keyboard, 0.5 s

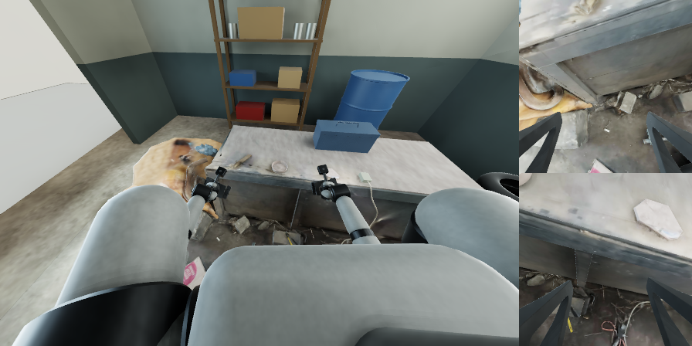R 333 610 511, 10 68 73, 97 -22 7, 75. L -212 623 507, 11 73 67, 92 19 -35, 89. Base. Camera 1278, 0 71 70, 100 0 0

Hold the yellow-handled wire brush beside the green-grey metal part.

R> a17 r6 s28 k3 q3 j2 x41 L> d23 r6 s22 k6 e30 j1
